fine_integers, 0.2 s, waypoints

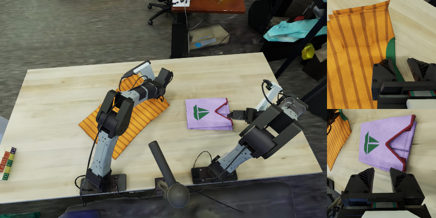R 233 -364 93, 45 57 -69, 8 -79 -61, 39. L 498 12 27, 66 22 -72, 44 -89 14, 38. Camera -112 -20 851, 48 -3 -87, -8 -100 -1
23339,-36450,9308,-24133,1014,-6046,3889,49818,1183,2742,-27744,-7398,-11655,3850

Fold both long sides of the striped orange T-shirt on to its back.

26048,-33732,10293,-24465,262,-6692,3954,47767,567,6582,-27816,-7315,-11779,3880
